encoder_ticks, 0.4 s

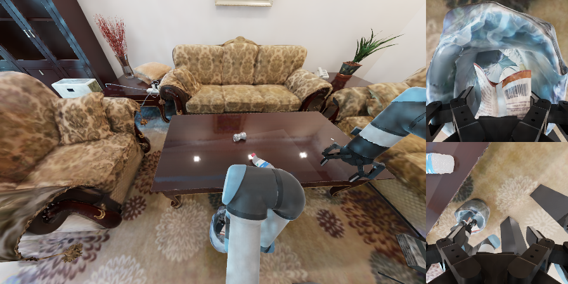R joints -185 -95 93 -80 -82 44, 434 -85 865, -13 14 -98, -76 -65 0, 85. L joints -189 -34 137 -192 -90 6, 381 287 294, -1 1 -100, -27 -96 0, 64. Camera 208 405 1285, 69 -4 -72, -5 -100 1
-61,968,3105,1138,1111,2549,85,-106,1656,3605,-138,1026,2115,64

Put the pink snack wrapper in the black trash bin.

-61,968,3105,1138,1111,2549,85,-103,1706,3585,-169,1026,2118,25
